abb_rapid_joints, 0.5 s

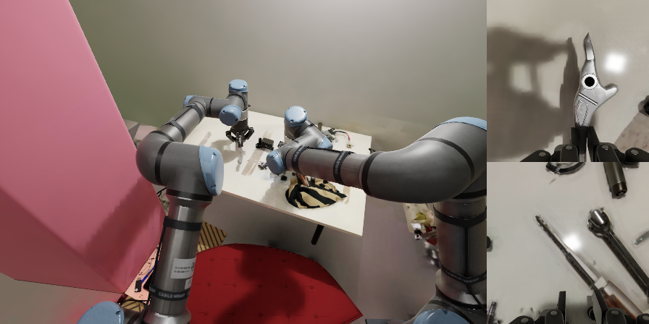R joints -54 -123 -91 -47 75 61, 683 -141 76, 27 -12 -95, -45 -89 -1, 29. L joints -101 -145 -49 -76 90 -24, 788 97 57, 0 0 -100, 23 -97 0, 13. Camera -103 42 911, 67 3 -74, 3 -100 -2
T_ROB_R: MoveAbsJ [-54.2,-123.3,-91.0,-46.9,74.9,61.2], vmax, fine, tool0;
T_ROB_R: g_MoveTo 28.9;
T_ROB_L: MoveAbsJ [-101.1,-145.4,-49.2,-75.6,89.8,-24.4], vmax, fine, tool0;
T_ROB_L: g_MoveTo 13.1;

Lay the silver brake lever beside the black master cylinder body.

T_ROB_R: MoveAbsJ [-54.3,-127.4,-83.9,-62.3,80.9,111.4], vmax, fine, tool0;
T_ROB_R: g_MoveTo 29.1;
T_ROB_L: MoveAbsJ [-101.9,-150.8,-44.6,-74.9,89.8,-25.2], vmax, fine, tool0;
T_ROB_L: g_MoveTo 0.0;
